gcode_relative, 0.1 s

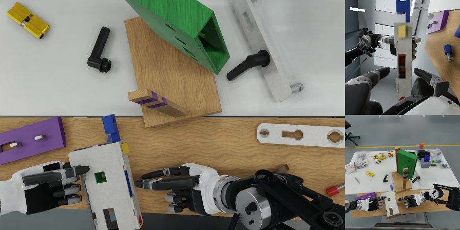R 244 37 136, -13 99 2, 17 5 -98, 38, tips -3 107 205, -4 165 212, -13 120 143, -34 125 144, -52 130 146. L 255 135 141, 39 -92 -1, 15 7 -99, 26, tips 11 112 206, 12 159 211, 20 119 144, 41 125 145, 59 131 146. Camera 317 -162 859, 6 22 -97, 12 -97 -21

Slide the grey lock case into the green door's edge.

T1 G91 G1 X-0.8 Y5.3 Z-0.1 A0.0 B0.0 C0.0 S45.5
T2 G91 G1 X0.0 Y0.0 Z0.0 A0.0 B0.0 C0.0 S0.0
